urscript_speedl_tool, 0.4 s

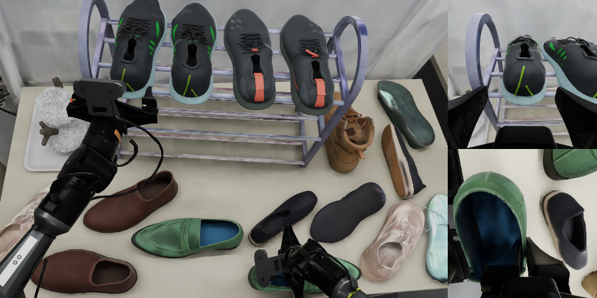R 237 955 162, 1 98 18, -13 -18 98, 6. L -148 632 429, 6 36 93, 100 -1 -5, 99. Camera 1046, 8 90 44, 100 -9 0

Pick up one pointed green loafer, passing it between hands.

speedl(in_tool([0.000, 0.010, -0.056, 0.00, 0.00, 0.00]), a=5) # right
rq_move(255) # right
speedl(in_tool([0.000, 0.000, 0.000, 0.00, 0.00, 0.00]), a=5) # left
rq_move(0) # left
